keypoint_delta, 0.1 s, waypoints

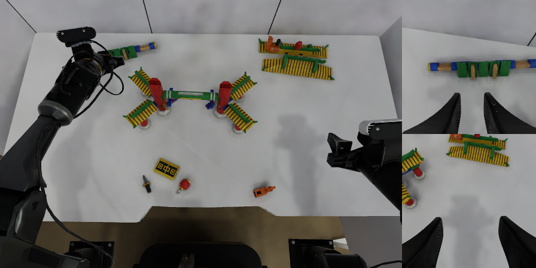R 306 513 149, -5 70 71, 100 -1 8, 57. L -272 608 396, -16 72 68, 98 2 21, 23. Camera 750, 0 96 29, 100 0 0

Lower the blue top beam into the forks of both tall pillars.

R509504490498501499507501497 L493541533512494505503496507
